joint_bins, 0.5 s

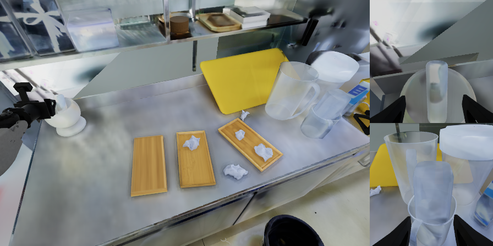R joints 29 -71 -18 91 -68 1 19, 594 -607 219, 95 24 -21, 25 -97 0, 48. L joints 22 57 -19 -77 58 21 -4, 755 591 193, 92 9 -37, 8 -100 -4, 61. Torso joints -318. Base. Head -4 47. Camera 164 54 683, 68 -3 -74, -5 -100 0

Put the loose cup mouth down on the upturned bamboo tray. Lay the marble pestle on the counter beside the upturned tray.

119 124 138 124 125 130 128 136 128 128 128 128 128 128 128 175 128 128 128 128 128 128
